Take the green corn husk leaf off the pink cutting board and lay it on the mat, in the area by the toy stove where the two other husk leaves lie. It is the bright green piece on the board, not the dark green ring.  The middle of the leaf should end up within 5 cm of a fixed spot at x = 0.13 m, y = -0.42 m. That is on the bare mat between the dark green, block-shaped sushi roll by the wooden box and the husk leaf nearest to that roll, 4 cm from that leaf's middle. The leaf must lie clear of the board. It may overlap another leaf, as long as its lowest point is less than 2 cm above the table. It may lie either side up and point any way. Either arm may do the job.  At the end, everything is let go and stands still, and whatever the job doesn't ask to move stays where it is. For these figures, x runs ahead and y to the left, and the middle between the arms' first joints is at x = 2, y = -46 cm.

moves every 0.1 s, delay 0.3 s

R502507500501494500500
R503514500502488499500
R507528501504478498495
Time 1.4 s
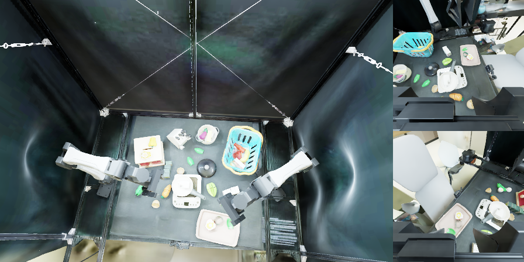C566 R528787273437567460448501585074 L453791305573567485476505403073

R511543503507471496495
R515553503509465495495
R516554500508462495500
R515555499508460496494
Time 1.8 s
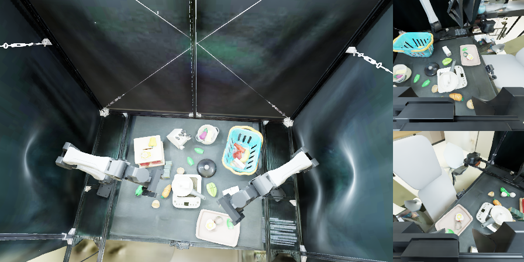C566 R528788272441566454438500579069 L453791305573567485476505403073

R515558499508459495500
R516558500508459495494
R518557502507459495500
R518555503507459496495
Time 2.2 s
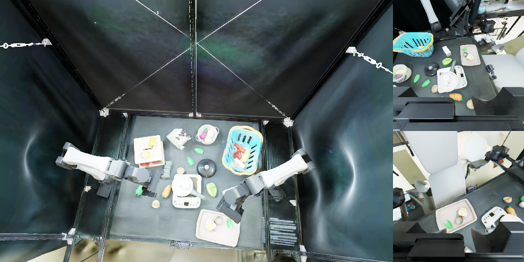C566 R531801273461572442415496553061 L453791305573567485476505403073

R518554503506460497500
R516549503505463497500
R515545504504467497500
R512537505503474498500
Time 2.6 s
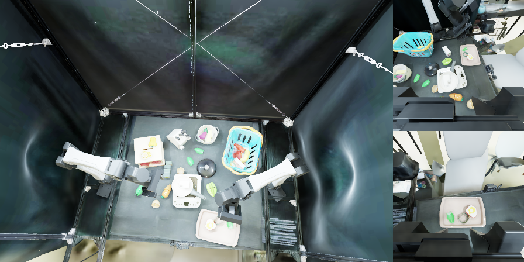C566 R534815274488578439401497516055 L453791305573567485476505403073

R509528504502479499500
R509519504501487498500
R508514503501492497500
R507511503500496497500
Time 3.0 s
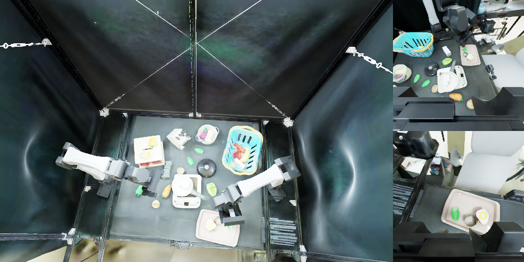C566 R537826274508581442401499485053 L453791305573567485476505403073

R508510503500498496500
R508510503501499495500
R508510503501499495500
R508509503501500495500
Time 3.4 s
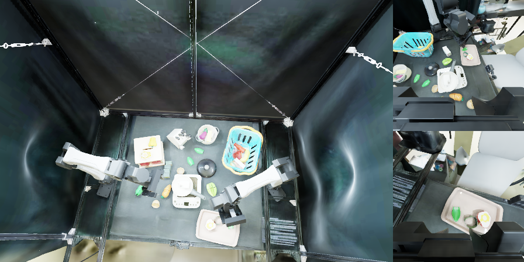C566 R537828274511581443403497477053 L453791305573567485476505403073

R506507503500500497500
R505505503
R504504503
R502502501
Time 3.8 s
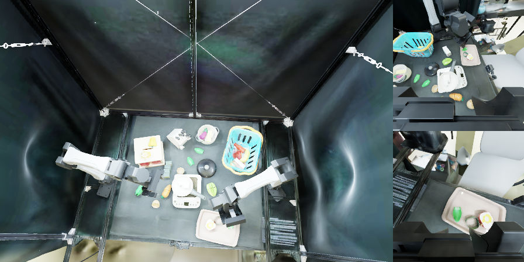C566 R538829274513581443403499476053 L453791305573567485476505403073

hold
hold
hold
R502506492501499500500
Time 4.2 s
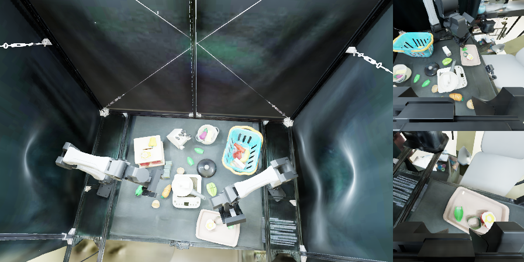C566 R539830275514581443403500476053 L453791305573567485476505403073

R504512483501497500500
R504517478500496500500
R507520476501495499500
R506520481501497499500
R505520484
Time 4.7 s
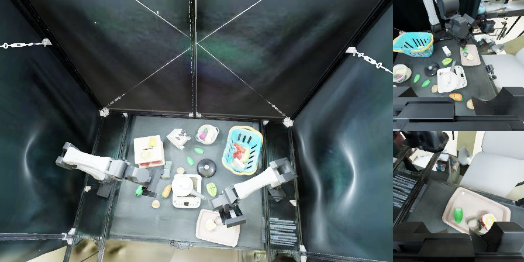C566 R539832273515581443403500474053 L453791305573567485476505403073

R503516490
R503513494
R501507496
R501503497
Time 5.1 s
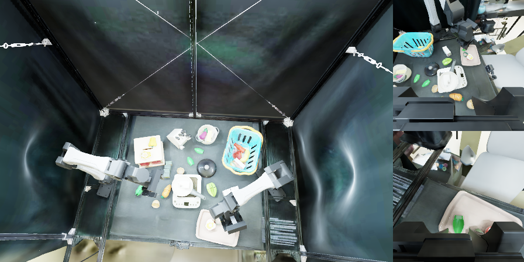C566 R540839267518581443405500470053 L453791305573567485476505403073

R500501496
R499501496
R499500496
R499500496
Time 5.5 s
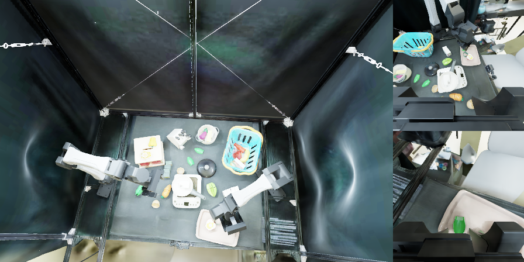C566 R541841267518581444404502471053 L453791305573567485476505403073

R500501497
hold
hold
hold
hold
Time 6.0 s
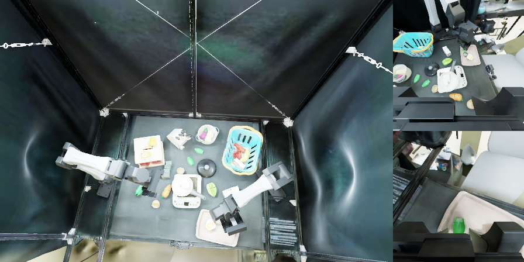C566 R541841266518580443404501470053 L453791305573567485476505403073

hold
hold
R500502500
R501504500
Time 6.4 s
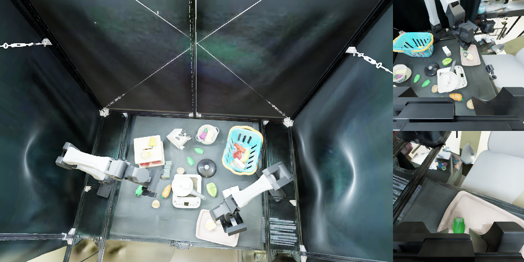C566 R541842266518581444404501471053 L453791305573567485476505403073

R502507501
R502508501
R501507501
R501505500
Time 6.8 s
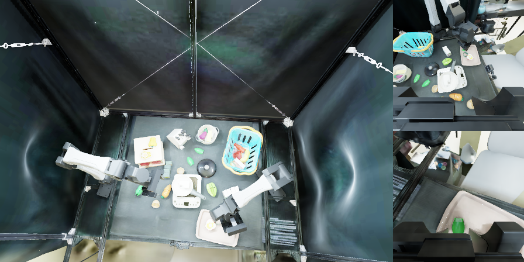C566 R541842266517581444404500471053 L453791305573567485476505403073

R500503500
R500502500
hold
hold
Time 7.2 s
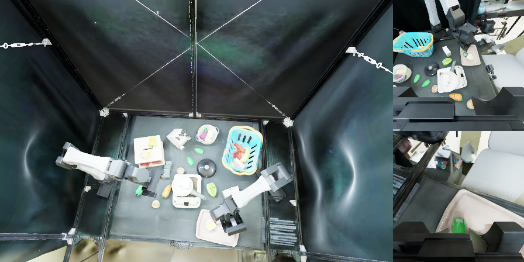C566 R541845266518581444404501471053 L453791305573567485476505403073

R501501500500499500495
R501501500500499500495
R501501501500499500490
R500500500500499500490
R500500501500499500490
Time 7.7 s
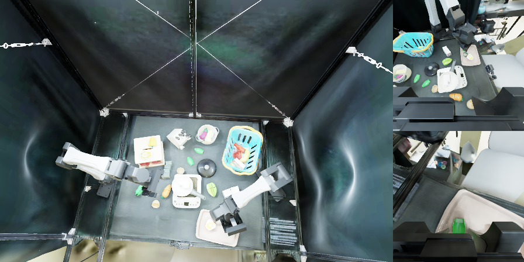C566 R541845266518581444404501471048 L453791305573567485476505403073

R500500501500499500490
R500500501500499500495
R500500501500500500490
R500500500500500500495
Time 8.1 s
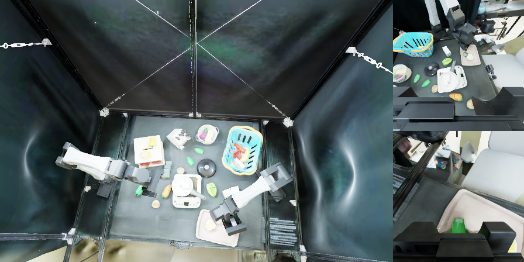C566 R541845266518581444404501470034 L453791305573567485476505403073

R500500500500500499495
R500500500500500499495
R500500500500500500505
hold
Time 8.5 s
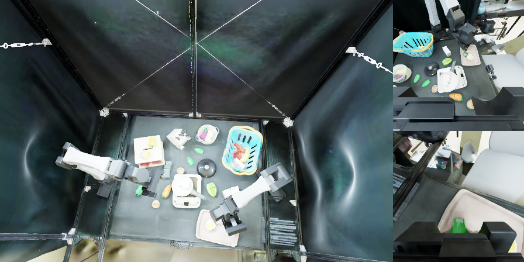C566 R541845266518581444405500470032 L453791305573567485476505403073

hold
R500497500
R500495500
R499488500
R498482500
R494466499
R488450497498500504500
